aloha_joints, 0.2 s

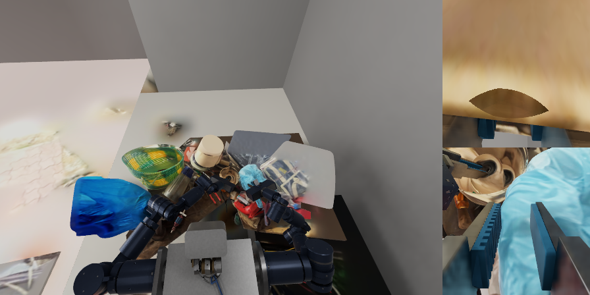R joints 134 -79 45 123 21 -102 -144, 453 -245 227, 65 30 -70, 42 -91 0, 19. L joints -5 124 78 -31 23 -22 -16, 567 -110 81, 57 -37 -74, 54 84 0, 14. Camera -41 -35 1249, 62 -3 -79, -5 -100 0
[-0.087, 2.159, 1.355, -0.535, 0.397, -0.382, -0.275, 0.15, 2.343, -1.374, 0.781, 2.151, 0.372, -1.787, -2.513, 0.20]

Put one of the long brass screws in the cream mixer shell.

[-0.135, 2.159, 1.337, -0.581, 0.399, -0.379, -0.291, 0.12, 2.343, -1.377, 0.776, 2.147, 0.372, -1.787, -2.514, 0.20]
